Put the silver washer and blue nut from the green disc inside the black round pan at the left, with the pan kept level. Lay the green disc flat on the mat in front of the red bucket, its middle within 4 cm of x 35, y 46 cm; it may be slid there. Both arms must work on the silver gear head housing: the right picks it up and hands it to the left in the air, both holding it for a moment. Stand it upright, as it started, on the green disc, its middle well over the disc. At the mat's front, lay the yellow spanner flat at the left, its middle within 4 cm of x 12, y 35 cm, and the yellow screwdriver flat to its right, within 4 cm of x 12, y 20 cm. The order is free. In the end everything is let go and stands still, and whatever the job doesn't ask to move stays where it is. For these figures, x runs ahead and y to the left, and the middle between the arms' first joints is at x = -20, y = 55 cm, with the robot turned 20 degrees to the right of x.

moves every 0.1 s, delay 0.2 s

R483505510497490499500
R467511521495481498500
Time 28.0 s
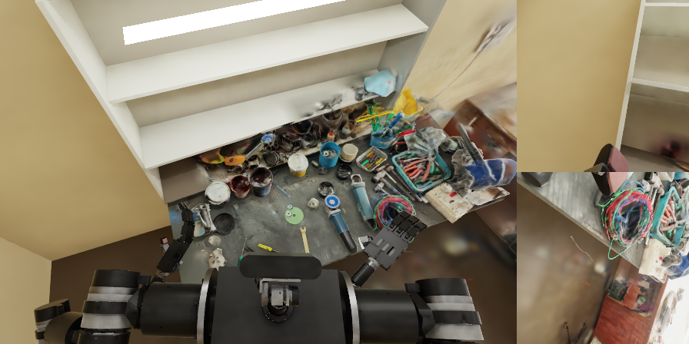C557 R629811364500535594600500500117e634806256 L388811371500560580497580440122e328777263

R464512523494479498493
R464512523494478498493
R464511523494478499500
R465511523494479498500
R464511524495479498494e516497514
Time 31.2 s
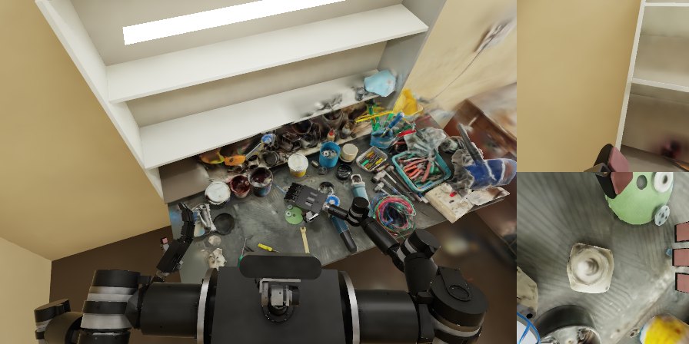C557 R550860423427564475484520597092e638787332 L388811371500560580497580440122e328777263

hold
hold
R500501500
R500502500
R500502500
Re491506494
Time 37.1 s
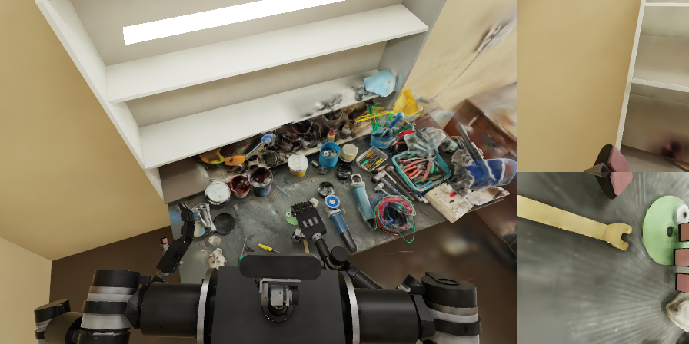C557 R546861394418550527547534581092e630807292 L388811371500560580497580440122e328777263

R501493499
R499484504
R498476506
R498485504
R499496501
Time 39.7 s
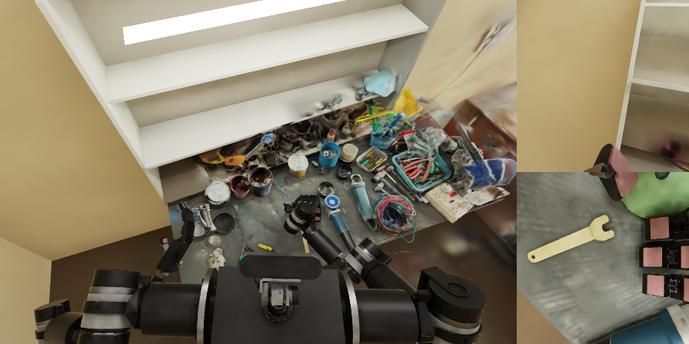C557 R548861408457584534590541514054e582784325 L388811371500560580497580440122e328777263

R482499504
R482499503
R482499503
R490499502
R498499503
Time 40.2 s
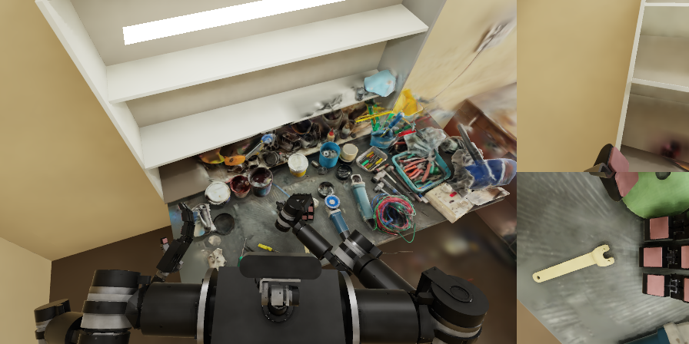C557 R538861410456583534590542515055e574776328 L388811371500560580497580440122e328777263

hold
hold
hold
hold
hold
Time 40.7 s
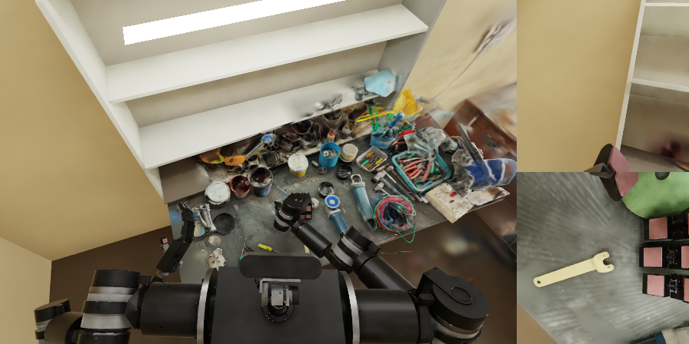C557 R538860410456583534590541515055e574775330 L388811371500560580497580440122e328777263

R497500502500495500500
R494500505500490500500
R490501507500482501500
R487501509500476502500
R488501509500476505500
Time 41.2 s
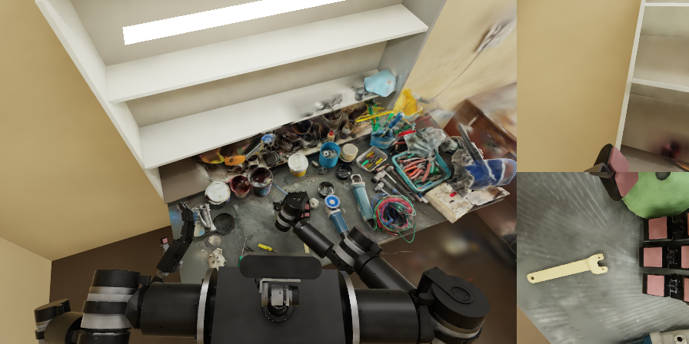C557 R534860412451583525586542531054e579778330 L388811371500560580497580440122e328777263

R488500507499478507500
R487501503498487508500
R485500499498495509500
R483500496497497508500
R483500497497497507500e499501497
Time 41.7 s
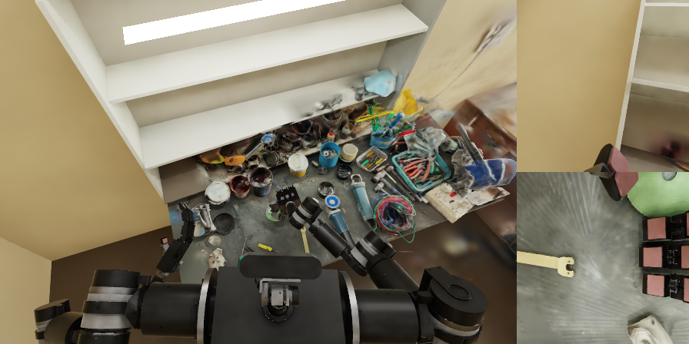C557 R526860415435576506565552555054e592784331 L388811371500560580497580440122e328777263

R490500498499499504500
R498501498
hold
hold
hold
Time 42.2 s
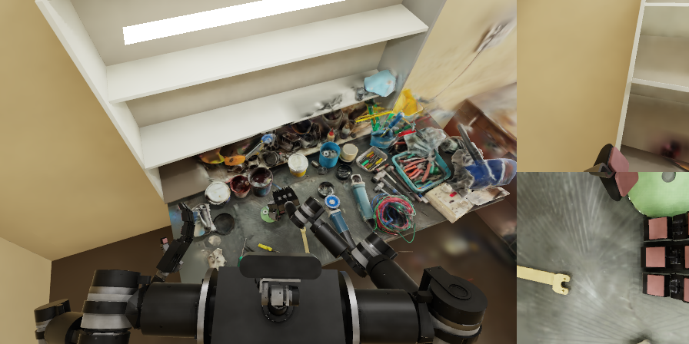C557 R522860414430572503561557556054e592784331 L388811371500560580497580440122e328777263

R499500512499489502500 L500500500500500500495
R499499525499478504500 L500500500500500500495
R497498516500488503500
R492499501 Le509504485
R485500492 Le511504482
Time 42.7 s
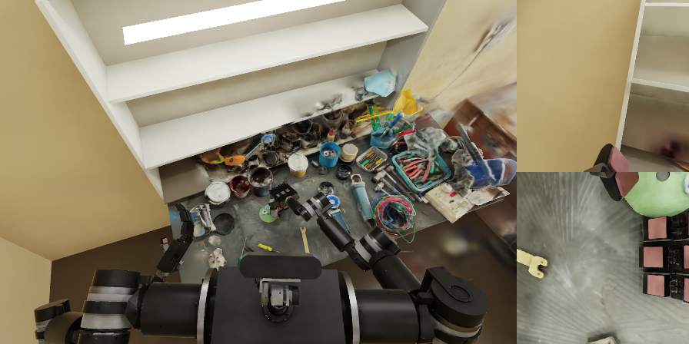C557 R521860420429569489547559566055e594782335 L388811371500560580497580440117e328777262

R483500490
R482500489
R482500489
R482500489 L508504507491504495500e503497488
R482500490 L517509513482508490500e497492492
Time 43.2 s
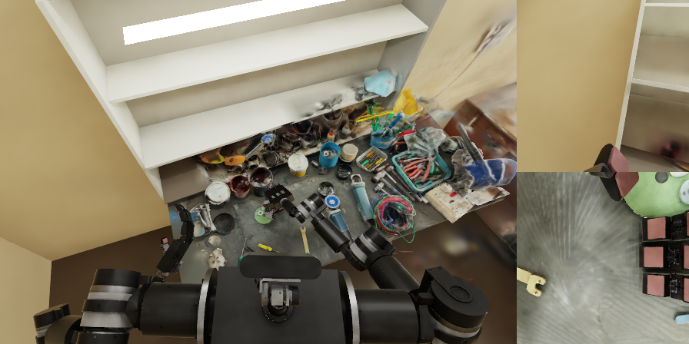C557 R512860415429569489547559566054e588780333 L390811371502563578497578437117e329777259

R482500490e482496492 L517507514481508490494
R483500490e482496492 L518506515482508489494
R486500491 L517506516482508489500
R490500494 L517506517481509489500
R496495497 L516505517482508489495
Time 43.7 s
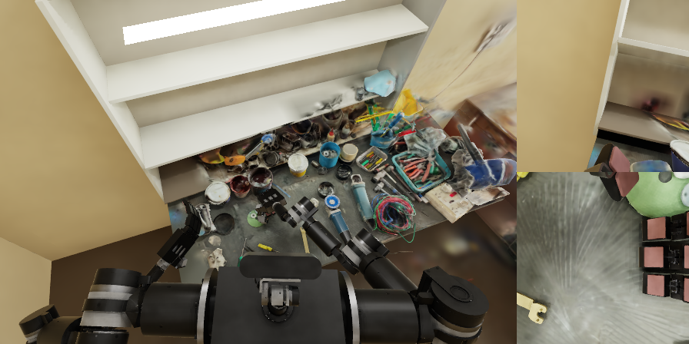C557 R503860410429569489547559566054e583780331 L401817378529584546497549413111e327776262

R501490499 L516506518482508490495e506510515
R507479497 L518507519481508489500
R511470495 L518507520481508489500
R525473502 L521508521482508490494
R539477508 L524510522482508490494e513516542
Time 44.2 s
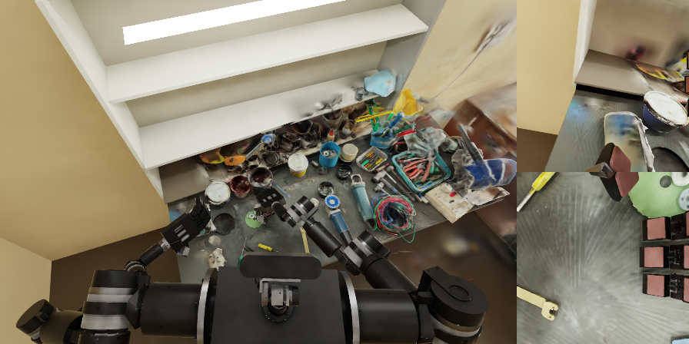C557 R505851409429569489547559566055e588782330 L412822385549586509488517402106e329779274

R546484512503498502500 L530512523481508489500
R548489514506495504500 L535514524481507489500
R552497516508491506512 L542516525483506490494
R552503517510488507512 L548518525486506491494
R555506517511488507512 L551521522488505493500
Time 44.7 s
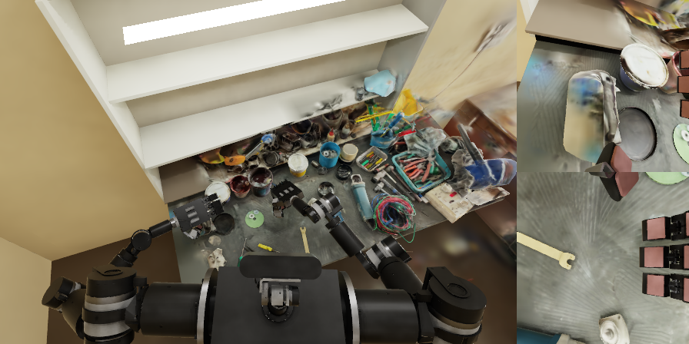C557 R528843414426566488537555575063e613788330 L431830396563572471473485405092e340787298

R555507518511488508508 L552520520490503494500
R556506518511490506511 L547524518492503495496
R540506514507493504508 L525515510495502497500
R541507514507491506500e480539452 L524516509495501497500
R552507519510486511509e467544447 L522532514495501498500
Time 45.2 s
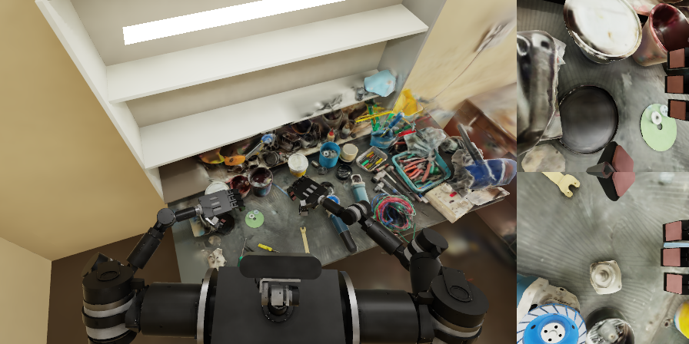C557 R551844421423562484515542590084e644786331 L455840405566561456464474410089e361793319

R565506524515482516510e469532461 L517540514495501498500
R555500523516486517500e476522472 L508525506496500498500
R538493521516492517500e483515481 L503507499
R522492514512498513500e490508489 L500502498
R507498504503501506500 L500502497
